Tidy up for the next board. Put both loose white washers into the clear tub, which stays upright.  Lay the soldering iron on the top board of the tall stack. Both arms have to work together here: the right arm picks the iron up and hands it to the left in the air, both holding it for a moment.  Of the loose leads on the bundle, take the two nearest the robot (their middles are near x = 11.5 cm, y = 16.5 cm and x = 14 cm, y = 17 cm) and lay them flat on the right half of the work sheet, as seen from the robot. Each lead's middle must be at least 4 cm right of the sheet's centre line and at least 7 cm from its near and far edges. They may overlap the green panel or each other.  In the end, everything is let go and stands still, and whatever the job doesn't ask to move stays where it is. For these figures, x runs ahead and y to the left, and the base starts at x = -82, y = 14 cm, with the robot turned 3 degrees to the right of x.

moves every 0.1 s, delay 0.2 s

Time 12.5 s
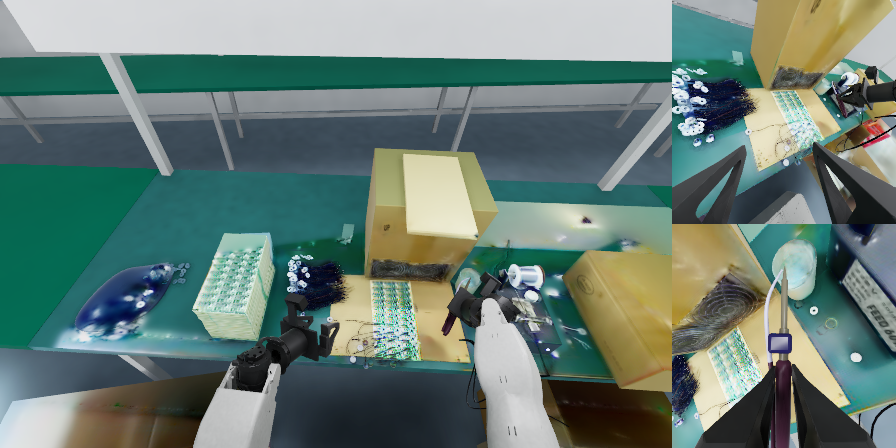C546 R580694356498584554579535449020e561655220 L492677337560546566580458457076e450653193 E500547

R463485497514487518490 L513504499498501472492e511501504
R462486497513488518490 L512503500499502473495
R456484499514488519490e541495491 L510504501499501474492
R455485498514487520490e544494496 L513500503499501473495
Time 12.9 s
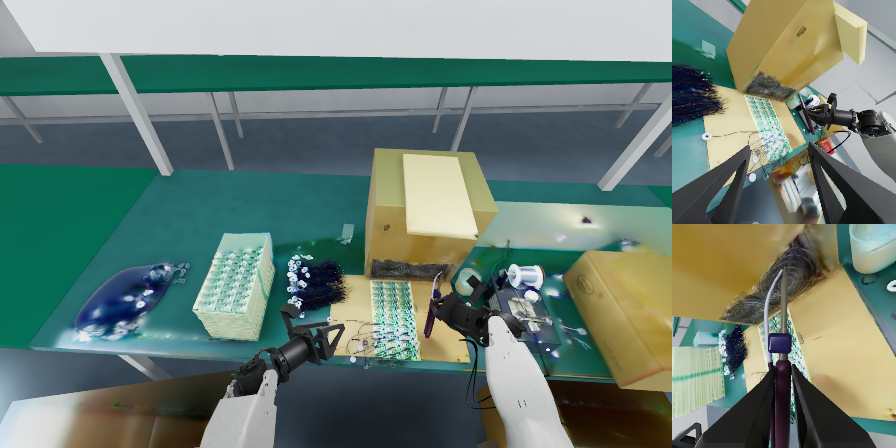C546 R562689355465567566573564474020e574655212 L498679335575520563556429457066e455653194 E500547

R458485498515486520490e542493501 L514500503499501472492
R464487499514487519490 L513501502499501472495
R464486502513488518490 L511502502499501474492e507502515
R458482503514488519490 L511501503500501475495e504502516
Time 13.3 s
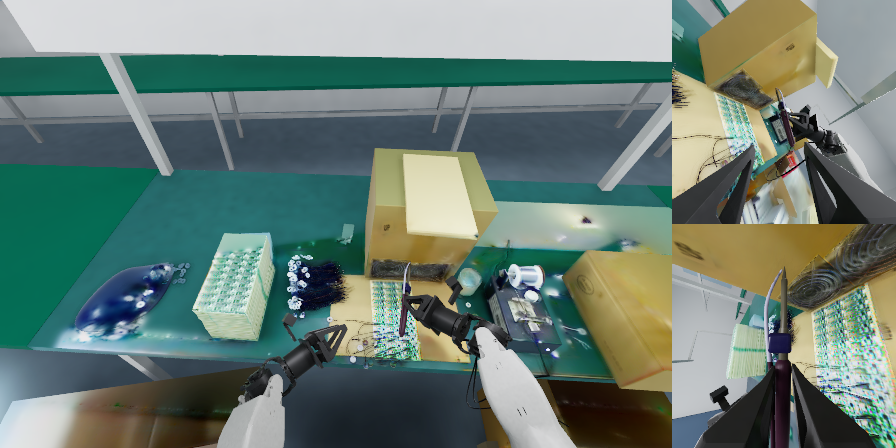C546 R542681354436538567552585502020e585654210 L502679335579491561523413457055e461654197 E500547

R454481503514487520490 L507501502500501486500
R457482504514488520490e497499530 L501502503500500496500
R461482505514489519490e493499533 L499497502
R462482505514489518490 L498497502e489501501
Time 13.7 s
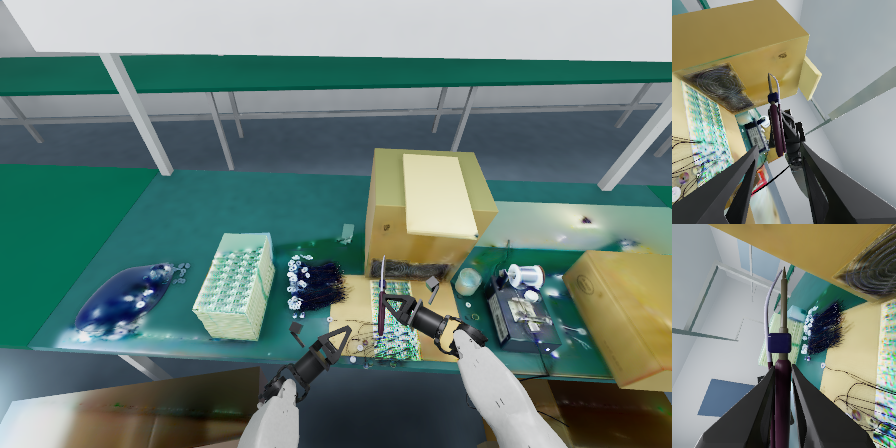C546 R525675354418505558525593527020e587653217 L506681335575471560498409458049e463655202 E500547

R478489505508494510490 L499497502e489501501
R492494507502499503490
R500495503 L497500502
R501498500 L501499501
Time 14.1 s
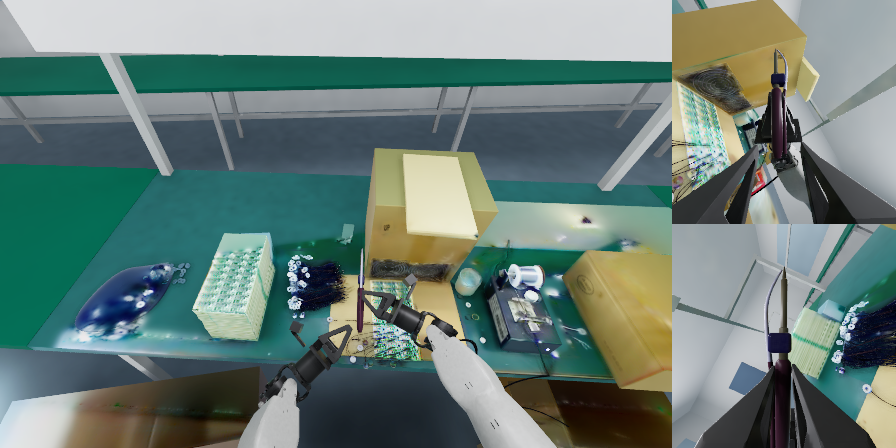C546 R512671355413482546504591542020e585653227 L506680335574470560497409458049e462655202 E500547

hold
R500498499
R500498500
hold
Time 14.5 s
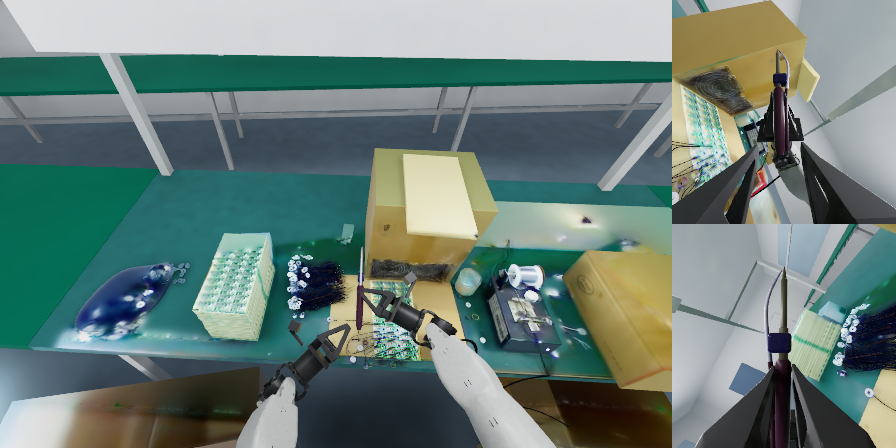C546 R512671355413482547503591542019e584653228 L506679336574470560498410457049e461655202 E500547

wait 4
L508497507
L516493514
L521490519
L523488519
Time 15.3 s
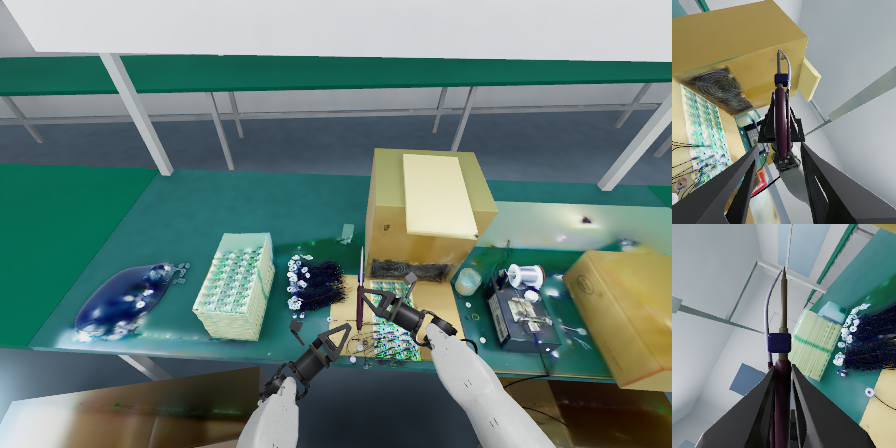C546 R512671355414482547503591542019e584653228 L507680337574471560499409458049e462655203 E500547

L515492511e500501509
L506498504e495501503
L498502499500500501460
L494504500499499501460
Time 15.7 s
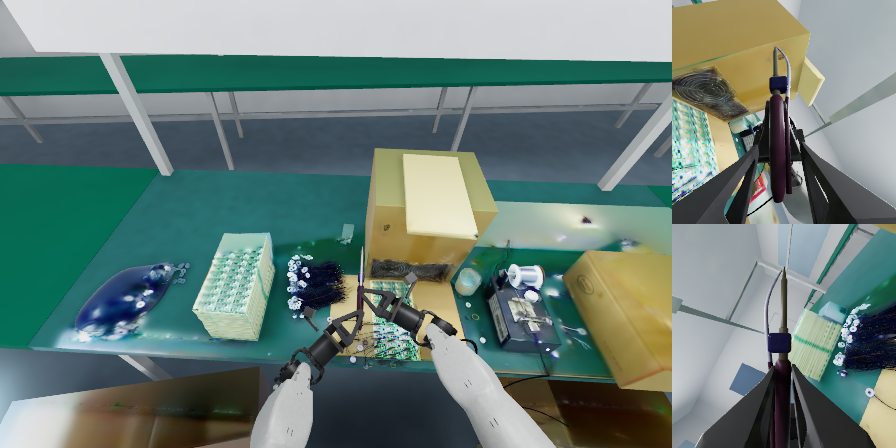C546 R512671355414481547503591542019e584653228 L515675343574469560497410457049e465655208 E500547

L498503499499500501465
L500501498500500500483
L499501498500500500483
L499501498500500500483
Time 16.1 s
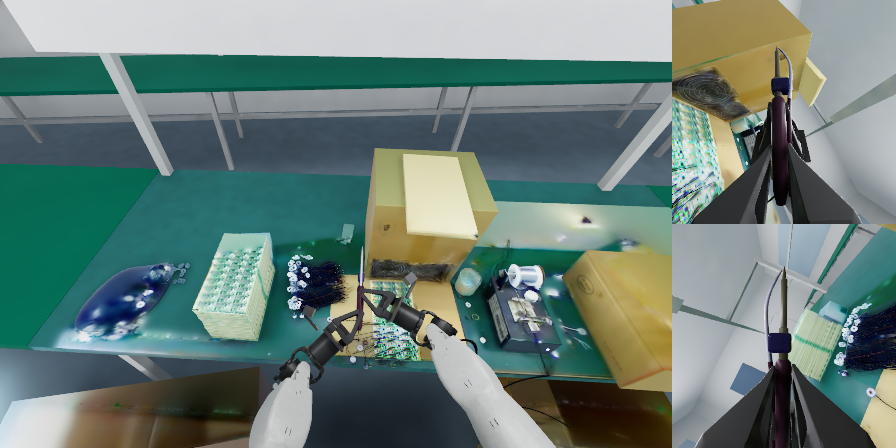C546 R512670355414481547503591542019e584653228 L514675344574470560498410457017e463655209 E500547

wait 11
R501499500501500500526
R501500500501500500526
R500500500500500500523
R498502497499499500505 L501498502
R498504496 L501497503
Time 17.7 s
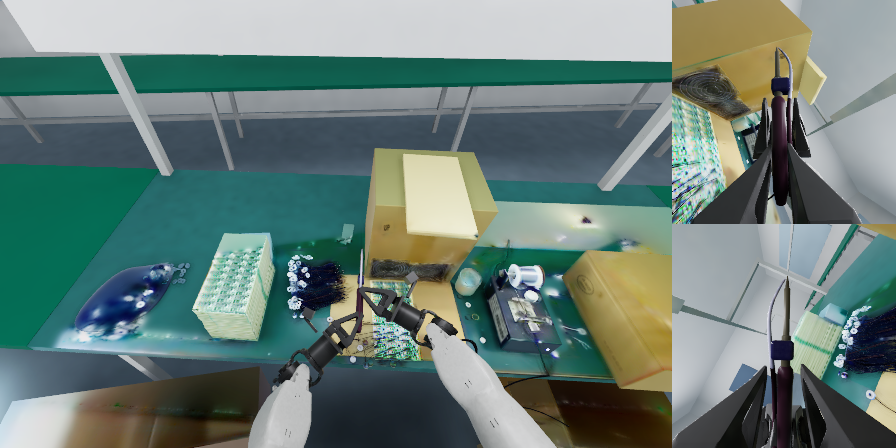C546 R513670356414480547503590543041e584653228 L514677342574471560499409458017e463655208 E500547

R498502497 L500498502
R499502498 L500498502
R514506492499501495500 L500498502
R529509485498503490500 L500498502
R550516481496505482500 L484494502499499505490
R563523482495507476500 L467489503498498510490
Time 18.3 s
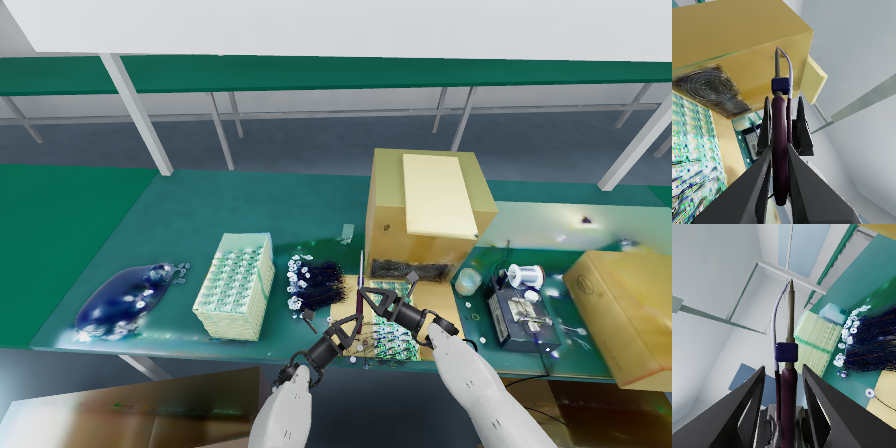C546 R515670354414483548506591542044e586653225 L514677342574471561499409458017e463655207 E500547

R563523486495507474500 L449483504498496519490e464499483
R559521489495507474500 L441485505496494526490e459498482
R556520491495506474500 L446485503496494528490
R555518492496506474500 L453484505496494528490
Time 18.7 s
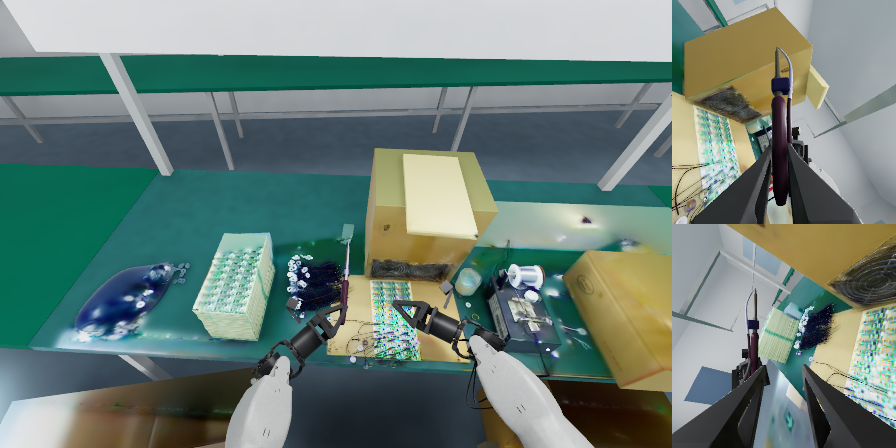C546 R538678349419515557539586532044e601650214 L501672346575487565518409461017e456655205 E500547

R556519493495507473494 L460484506496495527490
R558519493495507473494 L461482505496496527490
R556520491495507474495 L456481508497495527490
R556519493495507474500 L453482510497494528490e460494509
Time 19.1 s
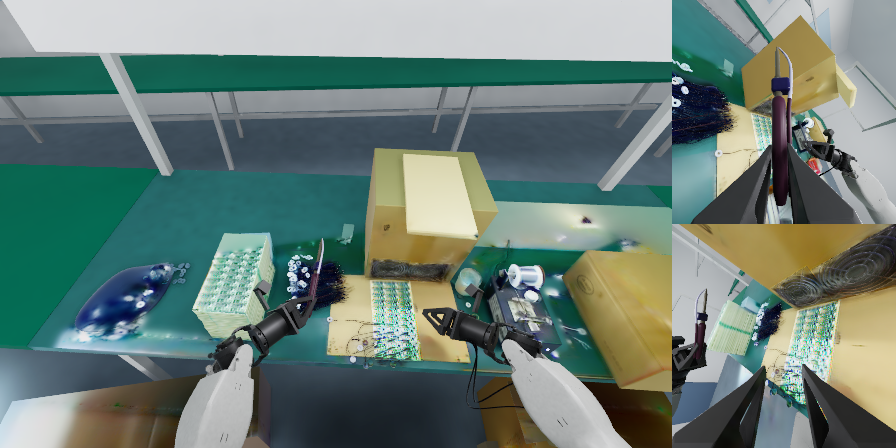C546 R561686347437547562571567521040e611645207 L482667348568521570555421471017e444654201 E500547

R555519492495507474500 L452483511497494528490e455492513
R556518493495507474500 L450483510496495529490
R557518494495507475500e520488500 L446485511496495529490
R556519494495507475500e520488503 L443486513497494527490e454486520
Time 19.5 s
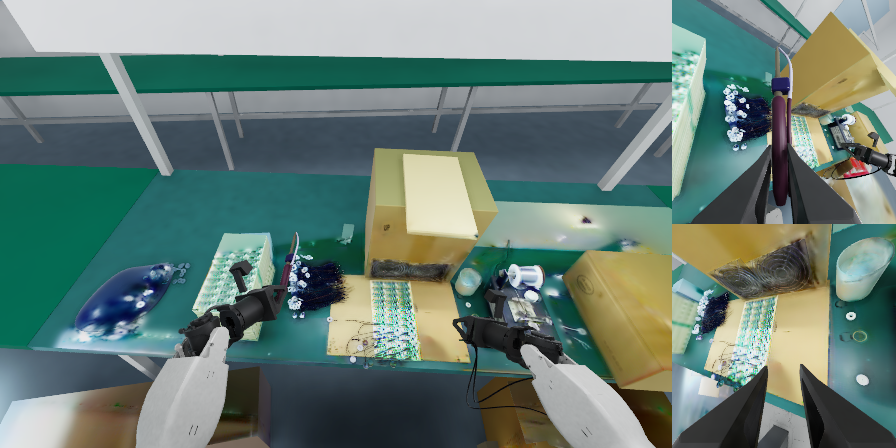C546 R583695344466570563592538508037e618641204 L464662352548549573583447481017e431652205 E500547

R543524497496505480495 L438491513497494527490e445480520
R530530499498503487495 L427496513495494530490e437474520
R512525500499501495500 L432507512496495527490e445474516
R503517500 L443515511497496522490e453476512
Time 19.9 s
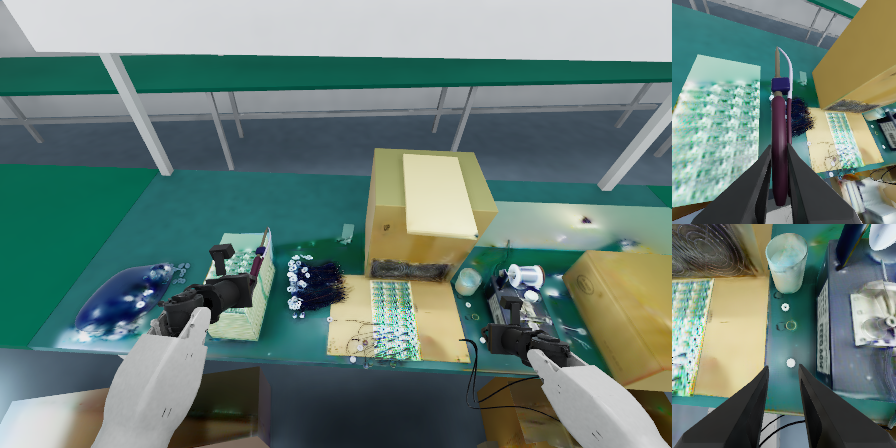C546 R603703342495580559600507498034e623638204 L444658355523565572597477490017e417647211 E500547

R500509502 L468519506498498512490
R499506504e504498505 L488516501499499504490
R499503503e506496505 L499510500e483489500
L501509499e479486501
